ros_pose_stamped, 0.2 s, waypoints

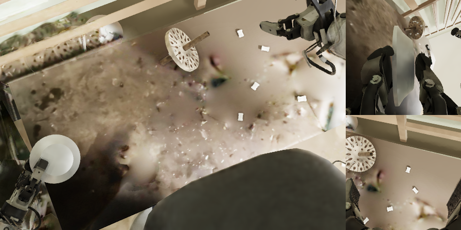R 452 -339 259, 77 24 -59, 27 -96 -4, 120. L 360 304 92, 68 -74 -5, -31 -35 89, 28. Camera 193 21 981, 17 -7 -98, -37 -93 0
right_pose: {position: {x: 0.4517, y: -0.3392, z: 0.2595}, orientation: {x: -0.885, y: -0.113, z: -0.445, w: 0.078}}
right_gripper: {position: 0.1202}
left_pose: {position: {x: 0.3599, y: 0.3043, z: 0.0921}, orientation: {x: 0.719, y: 0.097, z: 0.394, w: 0.564}}
left_gripper: {position: 0.0281}

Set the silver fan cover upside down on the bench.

left_pose: {position: {x: 0.3562, y: 0.2637, z: 0.1134}, orientation: {x: 0.734, y: -0.018, z: 0.453, w: 0.505}}
left_gripper: {position: 0.0000}
